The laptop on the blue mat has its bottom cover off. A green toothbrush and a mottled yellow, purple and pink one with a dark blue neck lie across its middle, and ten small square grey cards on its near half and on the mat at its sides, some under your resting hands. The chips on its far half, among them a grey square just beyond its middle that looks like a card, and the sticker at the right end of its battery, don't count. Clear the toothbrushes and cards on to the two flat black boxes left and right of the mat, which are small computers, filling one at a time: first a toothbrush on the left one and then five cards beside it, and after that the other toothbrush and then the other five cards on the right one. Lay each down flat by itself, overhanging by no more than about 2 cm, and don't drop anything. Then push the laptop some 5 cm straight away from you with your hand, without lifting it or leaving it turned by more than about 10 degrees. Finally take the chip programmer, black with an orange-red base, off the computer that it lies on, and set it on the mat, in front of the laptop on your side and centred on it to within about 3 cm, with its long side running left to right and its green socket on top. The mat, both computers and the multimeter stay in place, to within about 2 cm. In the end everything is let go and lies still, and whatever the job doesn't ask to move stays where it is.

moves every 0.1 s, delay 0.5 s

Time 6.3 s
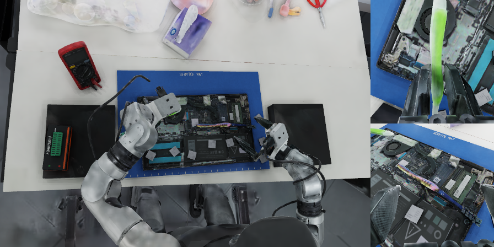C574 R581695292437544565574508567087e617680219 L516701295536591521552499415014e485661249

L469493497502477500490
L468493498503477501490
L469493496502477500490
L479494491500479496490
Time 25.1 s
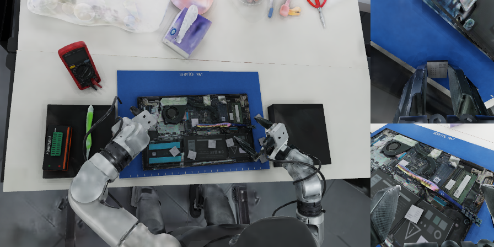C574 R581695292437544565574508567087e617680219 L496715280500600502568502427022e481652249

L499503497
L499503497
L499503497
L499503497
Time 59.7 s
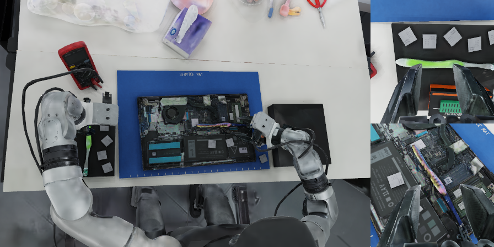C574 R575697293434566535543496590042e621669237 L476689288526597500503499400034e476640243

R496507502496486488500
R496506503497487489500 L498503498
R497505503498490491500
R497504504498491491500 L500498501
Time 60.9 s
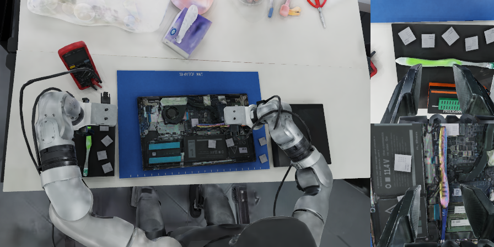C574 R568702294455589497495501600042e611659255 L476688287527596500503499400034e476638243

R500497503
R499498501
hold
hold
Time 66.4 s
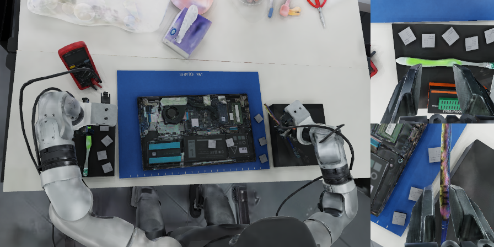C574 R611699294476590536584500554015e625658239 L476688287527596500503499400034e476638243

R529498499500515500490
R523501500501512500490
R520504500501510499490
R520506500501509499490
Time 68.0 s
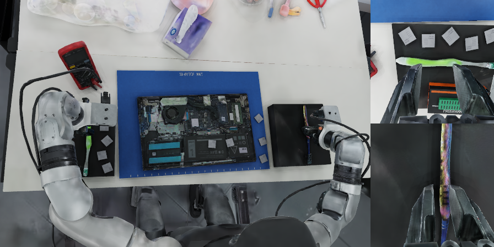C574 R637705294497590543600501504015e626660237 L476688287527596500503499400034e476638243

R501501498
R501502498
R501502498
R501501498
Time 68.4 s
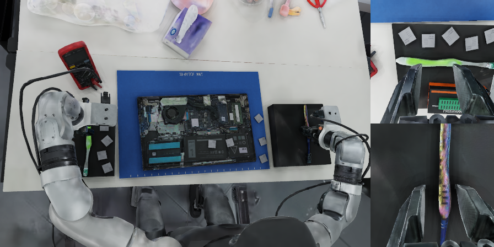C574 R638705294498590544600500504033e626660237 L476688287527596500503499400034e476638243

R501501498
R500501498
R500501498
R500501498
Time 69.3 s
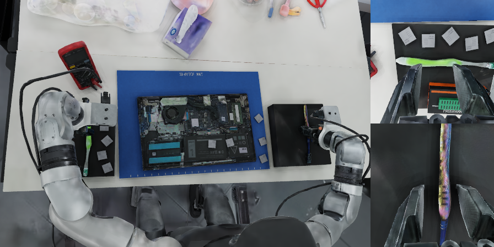C574 R638705294498589545600500505035e626659236 L476688287527596500503499400034e476638243

R474478503502482499500
R468487502502478498500
R467494501501477498500
R467497501501475498500
R469496503502475498500
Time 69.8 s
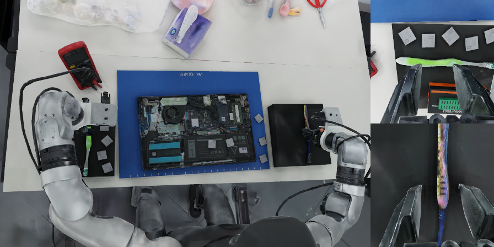C574 R638704292499591541600499505040e627658236 L476688287527596500503499400034e476638243

R471497502502475498500
R472498502502475499500
R474497502502475498500
R474496503502475498500
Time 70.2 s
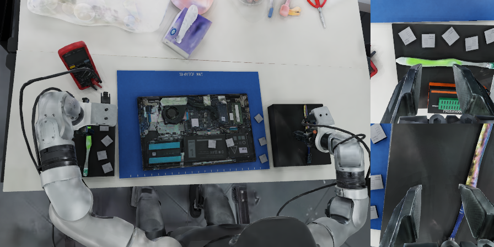C574 R628701290491592538596498528040e628655234 L476688287527596500503499400034e476638243

R474497503502475497500
R475497502502475497500
R475497502502475498500
R475497502502475498500
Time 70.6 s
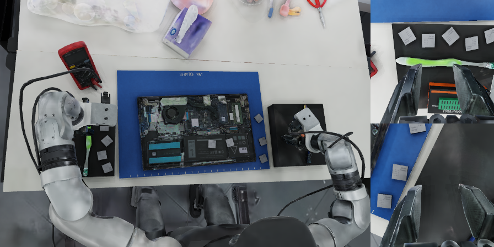C574 R619702289481593532584498554040e629654234 L476688287527596500503499400034e476638243

R475498502502475498500
R474498501502474498500
R473498501501475498500
R473498500501475498500
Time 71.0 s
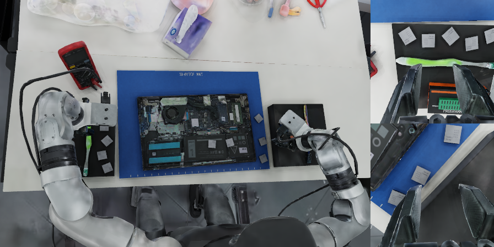C574 R610703287475594525566498575040e628653235 L476688287527596500503499400034e476638243

R472499500501475498500
R473499500501475498500
R471499500502474498500
R471498500502474498500
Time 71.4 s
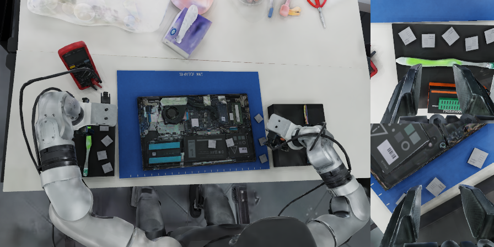C574 R602704286471594516543498590040e627652238 L476688287527596500503499400034e476638243

R472498500501476498500
R475498500501480498500
R479498501502484499500
R487497502502490499500
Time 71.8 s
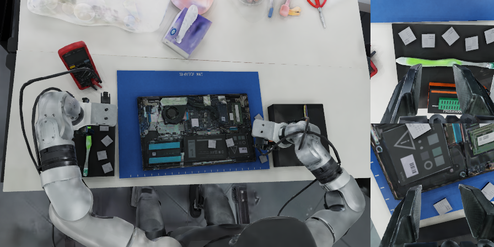C574 R592705285470595506517499599040e625653242 L476688287527596500503499400034e476638243

R488496503503491500500
R488495504503492500500
R487495504503492500500e495493508
R488495504503492500500e495492509
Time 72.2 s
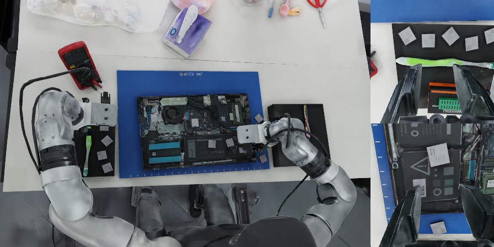C574 R583706283471596497492501600040e621655247 L476688287527596500503499400034e476638243

R490496502501493501500
R489497502501494501500
R488496503502494501500
R490495504502495501500
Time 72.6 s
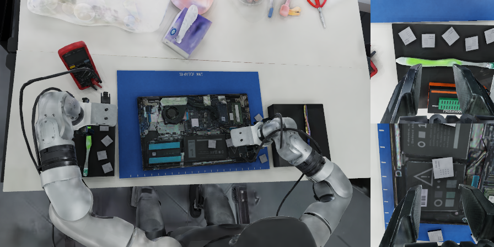C574 R580706282472596494483501599040e619655249 L476688287527596500503499400034e476638243

R494494505503497501500
R496494506503498501500
R496493506503498501500
R496493506503498501500
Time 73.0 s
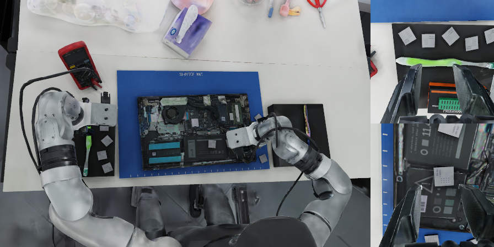C574 R577707282473596492478502597040e618654251 L476688287527596500503499400034e476638243

R496494506503498501500
R497495504503498501500
R498496504
R499497503
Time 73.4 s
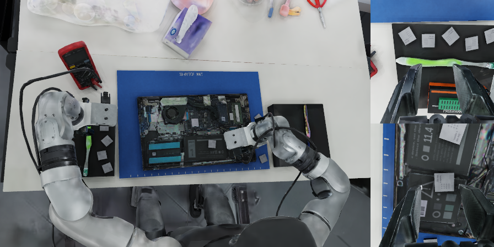C574 R576707281473596491476502597040e617654251 L476688287527596500503499400034e476638243

R499498502
hold
hold
hold
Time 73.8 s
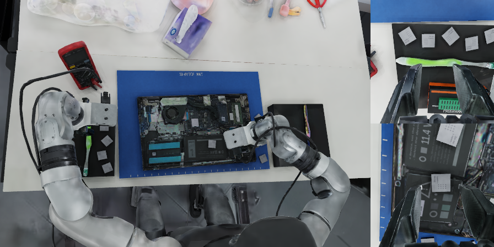C574 R575706282473596492475501597040e617654252 L476688287527596500503499400034e476638243

hold
R500505500
R501509500
R502511499
R502511498
R502510497
R502510497
R502511498
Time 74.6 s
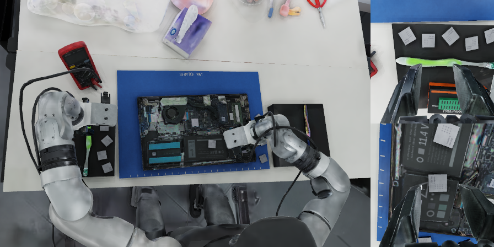C574 R575706283472596494474499597040e617654252 L476688287527596500503499400034e476638243

R501511498
R501508497498500499460
R502505497498500499460
R502504497499500499475
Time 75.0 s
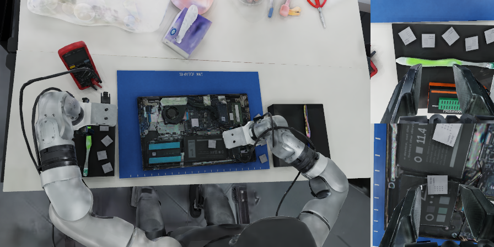C574 R575708283472596494474499597040e617655252 L476688287527596500503499400034e476638243

R502504497499500499479
R502504498499501499479
R502504497499500499479
R502504498
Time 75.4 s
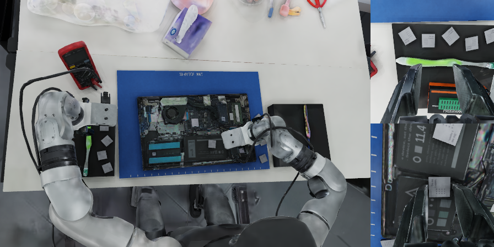C574 R575710283472596494474499597024e616656252 L476688287527596500503499400034e476638243

R502504498
R502504498
R502504497
R502504497
R502504498
R502504498
R502504498
R502492497499502499490
R502481497
R507471501499506500490
R511466506499510502490
R522476512499515502490
R528486516499516502490
R525494515500514502490
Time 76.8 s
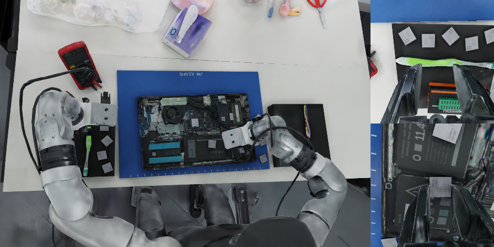C574 R576709283474596494475499597022e617655252 L476688287527596500503499400034e476638243

R528497515500515502490
R531498517500516502490e504493497
R527498516500515501490e502492499
R528499516500515501490
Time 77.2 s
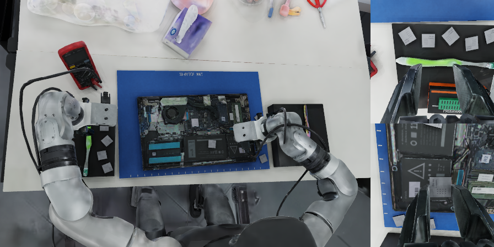C574 R582700286474596498487499599022e619651250 L476688287527596500503499400034e476638243

R531501515499517501490
R529499515500515501490
R529498516500515501490
R529497518500515501490
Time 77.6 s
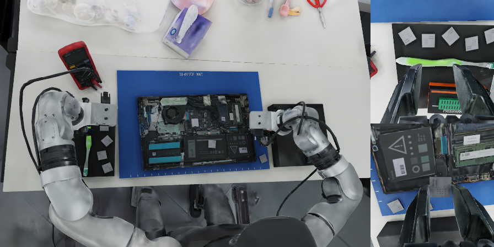C574 R592699292473596502506499600022e621649249 L476688287527596500503499400034e476638243

R528497516500514501490
R526500513500511500490
R523502510500509500490
R521502510501508500490
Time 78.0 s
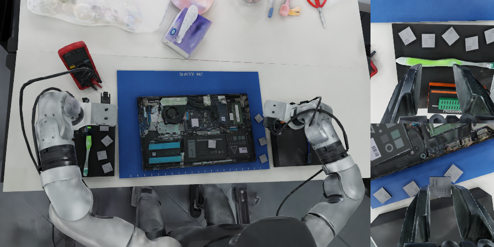C574 R603700298475596508526499597022e620648250 L476688287527596500503499400034e476638243

R516500506500506500490
R511503504500504500490
R508505503
R507506503500502500490
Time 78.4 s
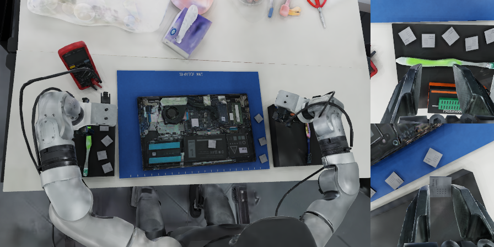C574 R611700303475596511539500592022e618649252 L476688287527596500503499400034e476638243

R507506503500502500490
R507504502500503499490
R504505501
R503505501
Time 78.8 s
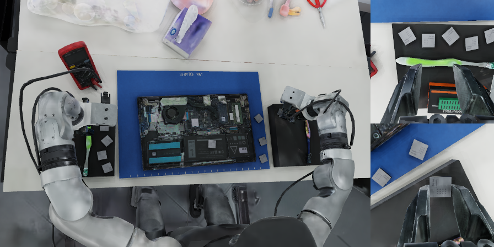C574 R615701305475596513544500590022e615649255 L476688287527596500503499400034e476638243

R502505501
R503502500500500500514
R503499500501500500514
R502499499500500499512
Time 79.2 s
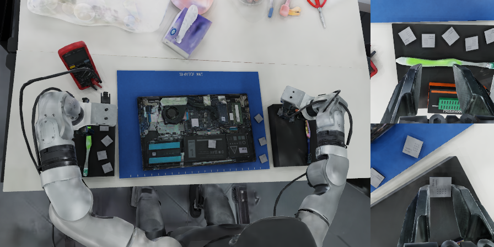C574 R617704306476596513547500588022e612651257 L476688287527596500503499400034e476638243

hold
hold
hold
hold
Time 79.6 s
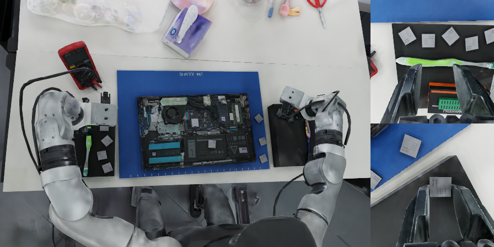C574 R617705306476596513547500588029e611651257 L476688287527596500503499400034e476638243

hold
hold
hold
hold
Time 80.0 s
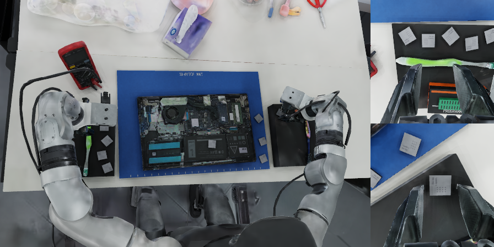C574 R618705306476596513547500588035e612651257 L476688287527596500503499400034e476638243

hold
R499492499500498500505
R498483497500497500505
R492481491500491501500
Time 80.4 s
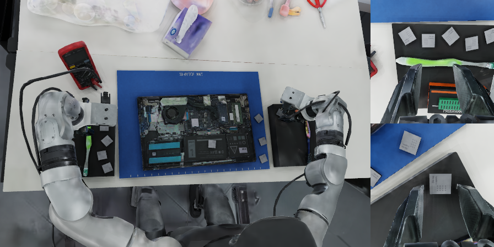C574 R618705306477596513547500588035e612651257 L476688287527596500503499400034e476638243

R485485486500485501500
R483494481500480501500
R481500480500478501500
R480503482500477502500
R482503483500478502500
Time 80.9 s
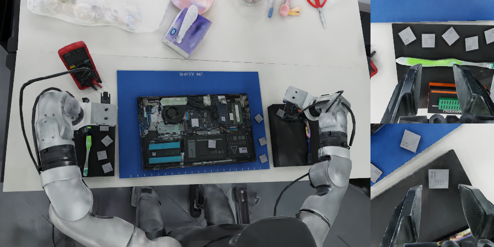C574 R619702305477596513546499589040e614650255 L476688287527596500503499400034e476638243

R483503483501477502500
R484503482501477501500
R484504482501477501500
R484505481500478501500e504494494
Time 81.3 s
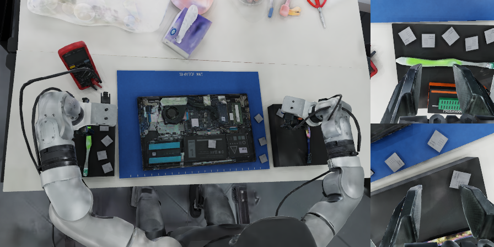C574 R615700299475597507525499597040e621648249 L476688287527596500503499400034e476638243

R487509483500480500500e503496496
R488511485500483501500
R490512489500486501500
R494511493501490501500
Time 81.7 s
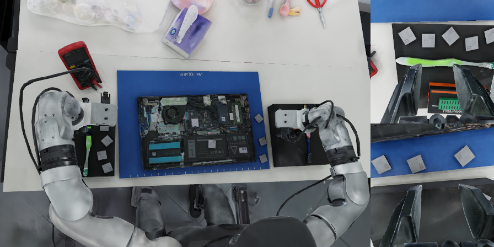C574 R609701292473596500499500600040e623648246 L476688287527596500503499400034e476638243

R497510497501494500500
R497510498500496500500
R498509499500497500500
R500507499
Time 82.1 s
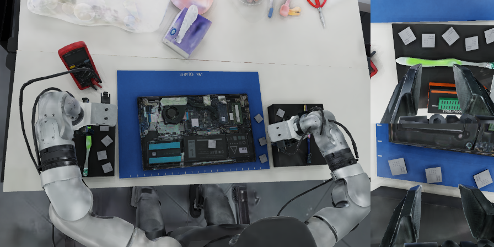C574 R605704286473596493476501597040e624647244 L476688287527596500503499400034e476638243

R501507500
R501508500
R500506500
R501503500
